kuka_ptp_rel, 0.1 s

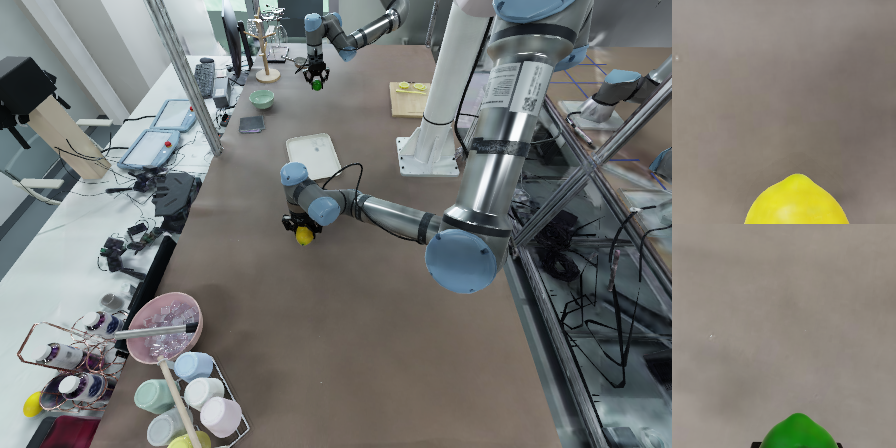R joints 54 -74 95 -80 125 -55, 534 -436 97, 0 0 -100, 98 17 0, 50. L joints -54 -100 -91 -111 -125 48, 512 493 58, -1 0 -100, -100 8 1, 62. Camera 377 1057 922, 2 -58 -81, -100 -3 -1

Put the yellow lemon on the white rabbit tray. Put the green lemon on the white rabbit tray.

R: GRIP(9.4)
L: PTP_REL {A1 -0.01, A2 -0.03, A3 -0.03, A4 0.07, A5 0.00, A6 0.01}
L: GRIP(21.0)
